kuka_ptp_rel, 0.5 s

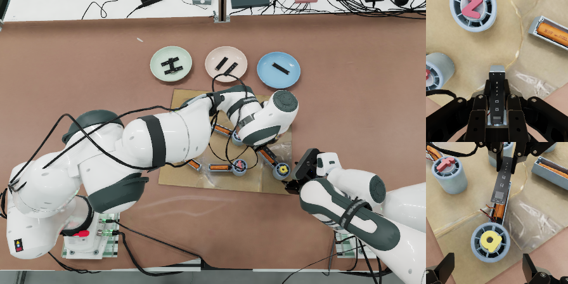R joints 11 -32 90 -171 137 168 -82, 144 -242 73, 32 39 -86, 78 -63 0, 88. L joints -75 42 9 -83 -8 125 -105, 253 -147 92, 0 1 -100, 63 -77 -1, 20. Camera -68 26 1037, 34 2 -94, -1 -100 -3

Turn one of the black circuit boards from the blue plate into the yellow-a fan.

R: PTP_REL {A1 -9.98, A2 -3.37, A3 8.73, A4 2.82, A5 4.20, A6 -4.00, A7 -3.19}
R: GRIP(88.6)
L: PTP_REL {A1 -0.07, A2 2.05, A3 -0.42, A4 -0.09, A5 -0.16, A6 2.13, A7 -0.24}
L: GRIP(0.0)
